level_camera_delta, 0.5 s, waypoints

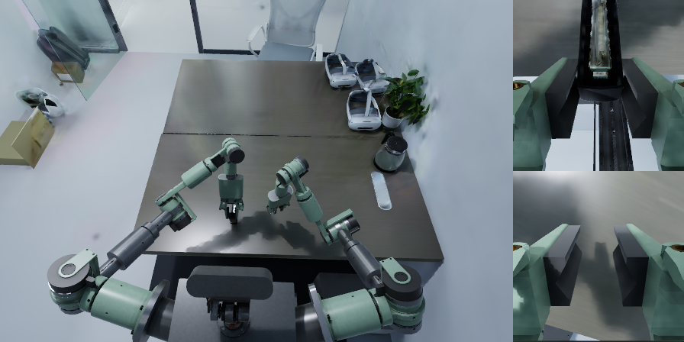R 101 1134 563, 1 99 14, 92 -7 38, 21. L -98 1121 529, -2 91 -42, 100 0 -4, 26. Camera 1249, 1 83 56, 100 -1 0

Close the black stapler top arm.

R500500500500500500501 L500505500500500500494
